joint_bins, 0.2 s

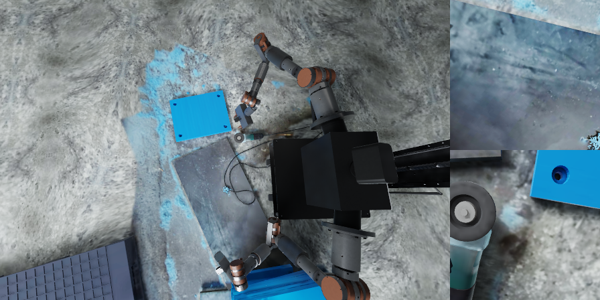R joints -69 31 41 -127 37 81 48, 335 -405 243, 30 1 -95, 34 -94 10, 72. L joints -115 -107 75 -120 23 121 -24, 467 440 360, 30 -1 -96, 58 -80 19, 72. Camera 444 62 1497, -1 -21 -98, -100 3 0

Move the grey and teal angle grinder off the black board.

134 130 111 128 118 125 144 254 128 128 128 128 128 128 128 252
